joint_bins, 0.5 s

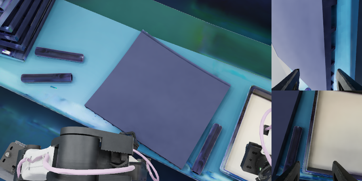R joints -16 80 30 -12 -12 -20, 290 -274 203, 51 8 -86, 14 -99 -1, 41. L joints -68 125 19 36 -39 41, 186 59 74, 68 0 -73, -72 19 -67, 46. Camera 65 -25 959, 30 14 -94, 43 -90 0

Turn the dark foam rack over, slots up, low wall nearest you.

128 128 128 128 128 128 117 111 165 139 151 108 114 131
